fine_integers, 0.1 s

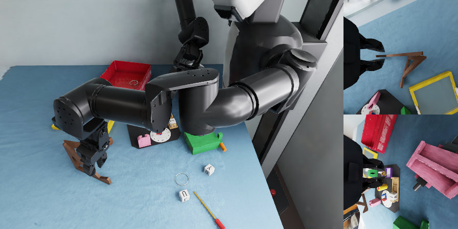R 341 -93 76, 46 15 -87, -33 95 -1, 20. L 573 286 75, 19 -11 -98, -49 -87 0, 24. Camera 315 703 724, -1 -73 -68, -100 1 0
34149,-9293,7607,-4404,25999,965,1956,57313,28565,7509,29711,-7750,3313,2435

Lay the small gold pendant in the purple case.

34135,-9417,6733,-4147,26000,1014,0,57338,28569,7501,29700,-7762,3316,2452
